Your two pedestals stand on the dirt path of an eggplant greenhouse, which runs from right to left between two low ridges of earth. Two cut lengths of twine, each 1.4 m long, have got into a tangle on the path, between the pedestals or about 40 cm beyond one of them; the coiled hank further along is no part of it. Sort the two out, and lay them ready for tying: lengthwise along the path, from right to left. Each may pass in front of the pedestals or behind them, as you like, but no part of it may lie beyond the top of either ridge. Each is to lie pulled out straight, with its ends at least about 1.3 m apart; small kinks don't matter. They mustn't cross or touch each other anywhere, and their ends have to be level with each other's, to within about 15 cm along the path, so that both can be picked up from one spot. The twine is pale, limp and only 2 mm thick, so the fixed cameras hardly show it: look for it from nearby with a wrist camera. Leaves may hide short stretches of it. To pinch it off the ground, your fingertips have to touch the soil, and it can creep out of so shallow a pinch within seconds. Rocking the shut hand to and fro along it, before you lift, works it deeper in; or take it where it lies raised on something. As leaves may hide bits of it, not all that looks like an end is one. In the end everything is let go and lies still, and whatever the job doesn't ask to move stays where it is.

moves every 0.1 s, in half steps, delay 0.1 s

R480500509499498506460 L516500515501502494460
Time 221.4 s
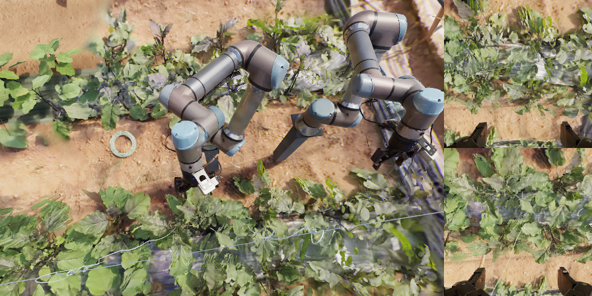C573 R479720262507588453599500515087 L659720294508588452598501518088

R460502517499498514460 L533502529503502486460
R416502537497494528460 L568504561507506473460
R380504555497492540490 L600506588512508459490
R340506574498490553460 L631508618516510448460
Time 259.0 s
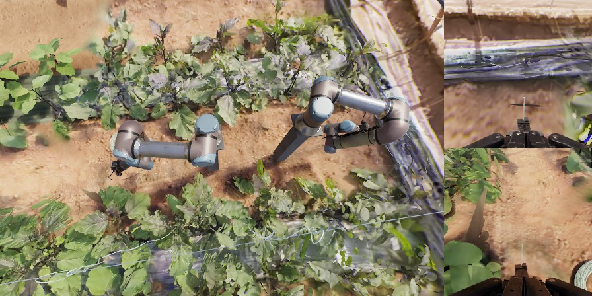C573 R298923327433573489484500599001 L761904401573568508511500401001

R472474495 L511470496
R484484497 L507482497
R492490499 L504490499
R494494499 L502494498
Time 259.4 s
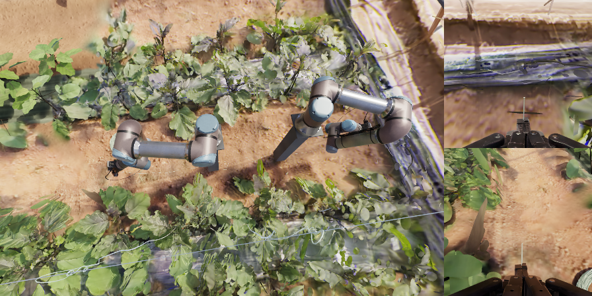C573 R295919326432572489484501599001 L763900401574567508511500401001

R496496499 L502496498
R498496500
hold
hold
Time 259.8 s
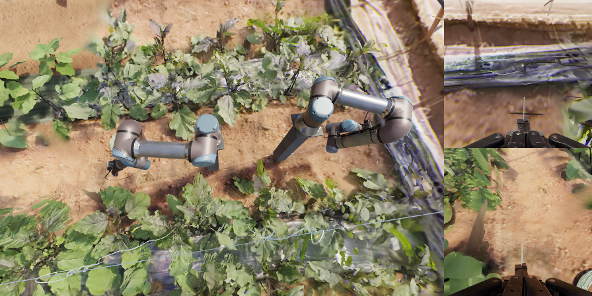C573 R294919326431572489484500599001 L763899401574567508511500401001

hold
hold
hold
hold
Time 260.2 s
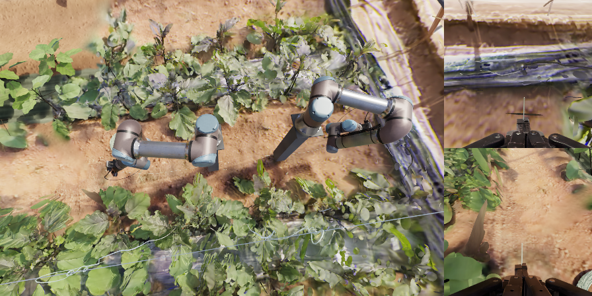C573 R294918326431572489484500599001 L763899401574567508511500401001

hold
hold
hold
hold
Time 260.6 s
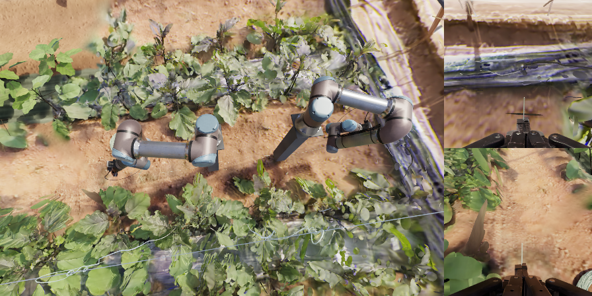C573 R294919326431572489484500599001 L763899401574567508511500401001

hold
hold
hold
hold
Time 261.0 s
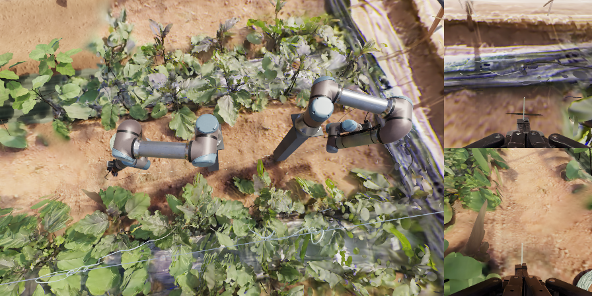C573 R294919326431572489484500599001 L763899401574567508511500401001

hold
hold
hold
hold
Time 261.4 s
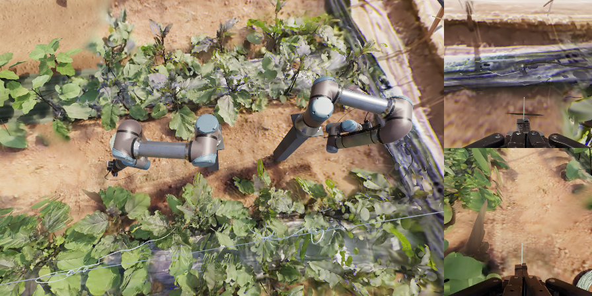C573 R294919326431572489484500599001 L763899401574567508511500401001

hold
hold
hold
hold
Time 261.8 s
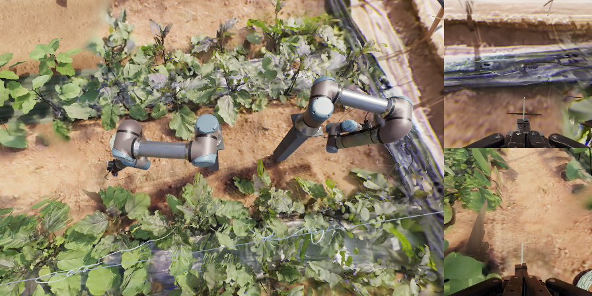C573 R294919326431572489484500599001 L763899401574567508511500401001

hold
hold
hold
hold
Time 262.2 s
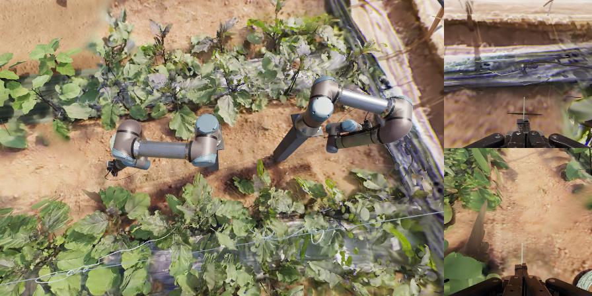C573 R294918326431572489484500599001 L763899401574567508511500401001

hold
hold
hold
hold
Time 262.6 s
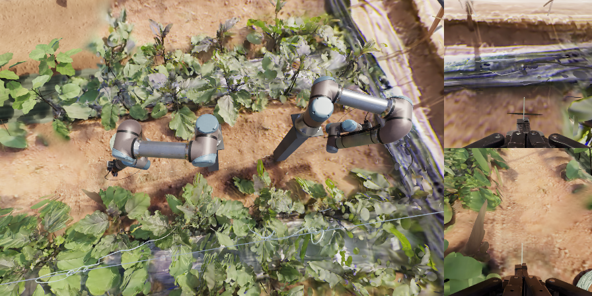C573 R294919326431572489484500599001 L763899401574567508511500401001

hold
hold
hold
hold
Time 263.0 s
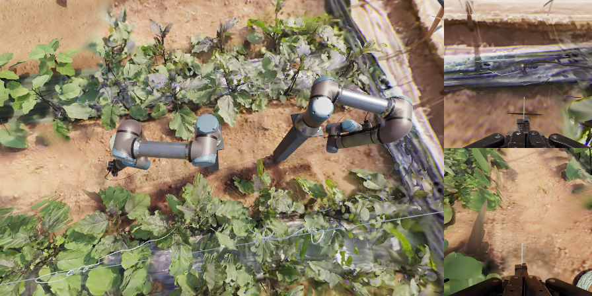C573 R294919326431572489484500599001 L763899401574567508511500401001

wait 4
R488482498502500502499 L508482499500500498499
R476464496501500504499 L516464501499500496499
R451422491500500510499 L535426500499500492499
R425382486499500514499 L553392502500498488499
R404346482497500518499 L567358500501500484499
R388320479496500520499 L579334500502498480499
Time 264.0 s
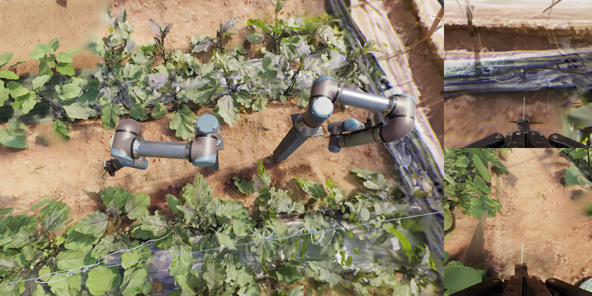C573 R289911325429570489484500599001 L766892401576565508511500401001

R380300478496500522499 L585316502502500478499
R376290477496498524499 L589306500502500478499
R380278478496498524499 L587300502502500478499
R388272479497498526499 L583296501502500478499
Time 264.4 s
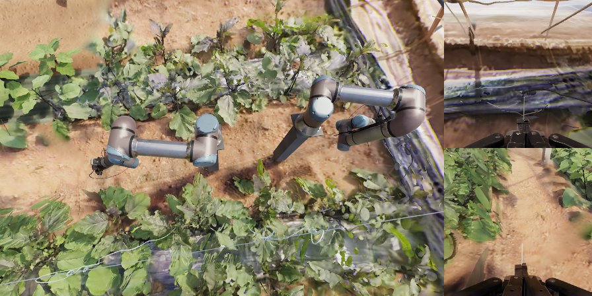C573 R276889323424563488484500599001 L776871400581558509511500401001

R402264482498500524499 L577294500502498478499
R412260484498500524499 L571290501502498480499
R427254488496500524499 L563288499502498480499
R441254491496500522499 L555286500502500480499
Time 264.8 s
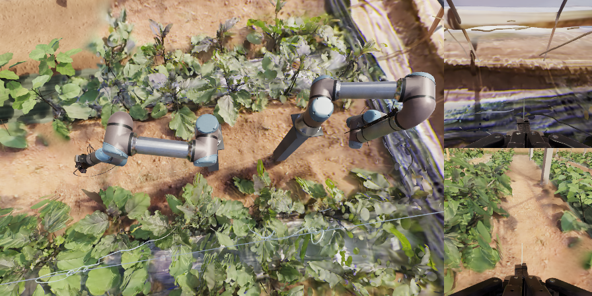C573 R263862321418555486484500599001 L786847400586550509511500401001

R458250496496500522499 L547284499501500482499
R470248497496500522499 L539284499501500482499
R484246501496500520499 L531282498503500484499
R493246505496500520499 L523280498503500484499
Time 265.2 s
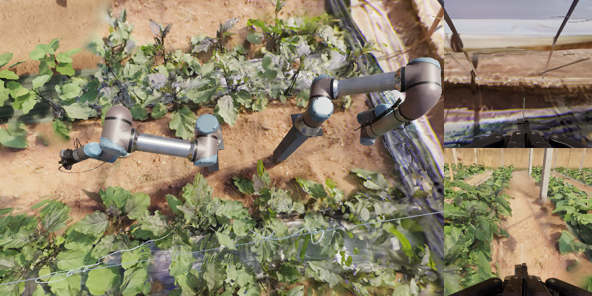C573 R257833320413547486484500599001 L793821400589544510511499401001

R504246509497500518499 L514280499503500484499
R514248511497500518499 L507280497503500484499
R526248515497502518499 L498280498501500486499
R536250517499502518499 L490280498501500486499
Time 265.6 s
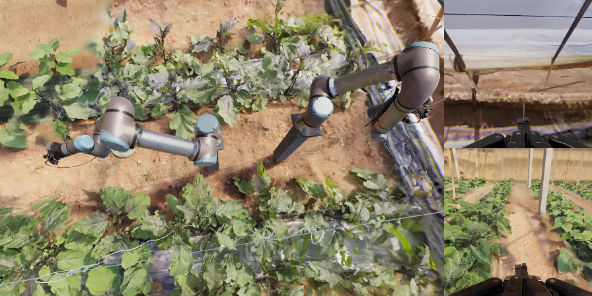C573 R257803321410540485484500599001 L795795400592538510511500401001

R549252521499502516499 L482280499501498486499
R559256523499504516499 L473282501503498486499
R572260528497504514499 L465284502502498488499
R582262529497504514499 L459284503502498488499
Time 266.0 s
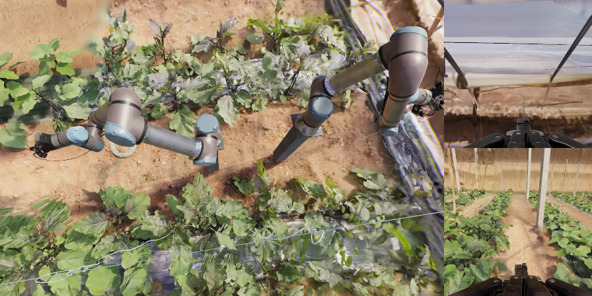C573 R262773323407534486485499599001 L794768400594532511512500401001

R591268533498504512499 L450286505502500488499
R597270534498504512499 L444288506502498488499
R604274542498506512499 L438290517500498490499
R607276546498506512499 L434292528500494490499
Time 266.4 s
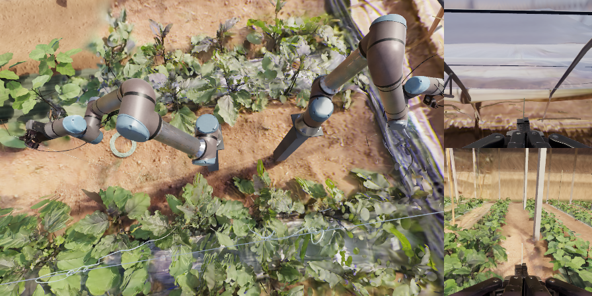C573 R272745327405529487486500599001 L788743400595528512512500401001

R608284563498510510499 L429302552499490492499
R609292579498512510499 L425310574501486494499
R606308607501516508499 L422328603501482496499
R604322631501518506499 L419344627500478498499
